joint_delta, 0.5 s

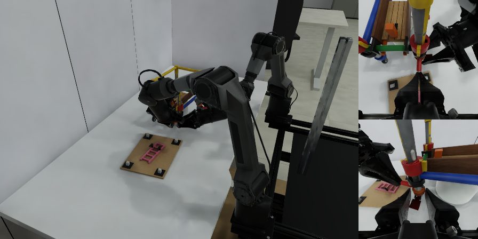R joints 68 119 -52 64 -54 -17, 316 32 58, 90 26 -36, 21 -96 -17, 33. L joints -17 108 -76 -36 60 97, 336 90 79, -6 -53 -85, -100 10 1, 0. Camera -31 842 643, 34 -77 -55, -91 -41 0

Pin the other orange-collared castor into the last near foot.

R526482530528484498506 L515363602392438430535
